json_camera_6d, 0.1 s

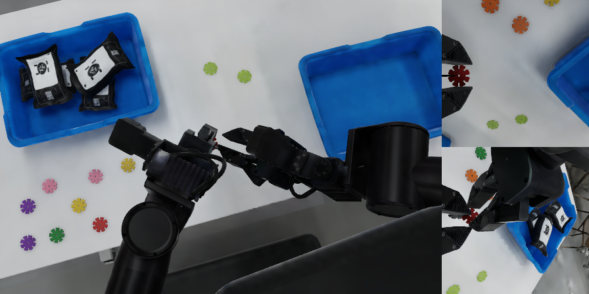R 14 -6 884, -64 -23 74, 43 -90 10, 17. L -31 -9 926, 14 -20 97, 43 -87 -24, 31. Camera 1008, 0 -22 -97
{"right": {"position": [0.014, -0.006, 0.884], "rotation": [-0.639, -0.376, -0.671, 0.427, -0.899, 0.096], "gripper": 0.017}, "left": {"position": [-0.031, -0.009, 0.926], "rotation": [-0.893, -0.448, 0.042, 0.426, -0.873, -0.239], "gripper": 0.031}}

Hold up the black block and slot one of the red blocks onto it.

{"right": {"position": [0.014, 0.003, 0.890], "rotation": [-0.640, -0.304, -0.705, 0.390, -0.920, 0.042], "gripper": 0.015}, "left": {"position": [-0.037, -0.015, 0.925], "rotation": [-0.914, -0.403, 0.042, 0.390, -0.904, -0.178], "gripper": 0.016}}
